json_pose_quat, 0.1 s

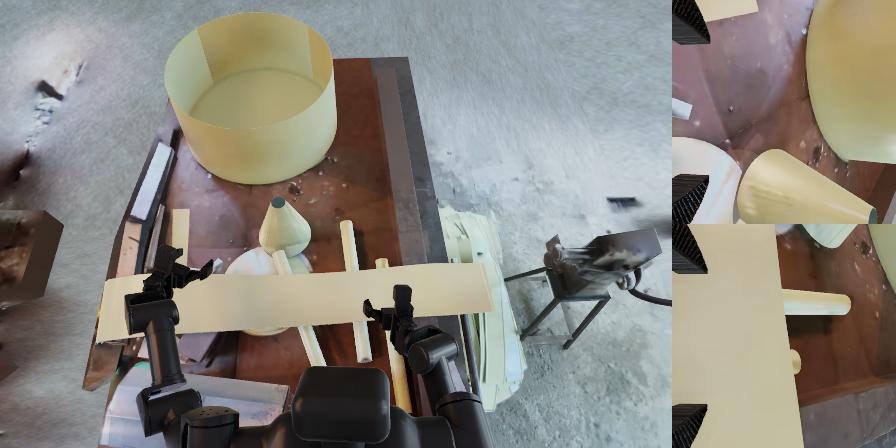R 416 -171 146, 66 11 -75, 0 -99 -14, 105. L 589 448 199, 75 -30 -59, -39 -92 -2, 105. Camera 32 14 1440, 47 -3 -88, -5 -100 1
{"right": {"position": [0.416, -0.171, 0.146], "rotation": [0.067, -0.934, 0.028, -0.350], "gripper": 0.105}, "left": {"position": [0.589, 0.448, 0.199], "rotation": [0.082, 0.874, -0.181, 0.444], "gripper": 0.105}}

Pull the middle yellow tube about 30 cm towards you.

{"right": {"position": [0.380, -0.146, 0.134], "rotation": [0.074, -0.952, 0.030, -0.295]}}
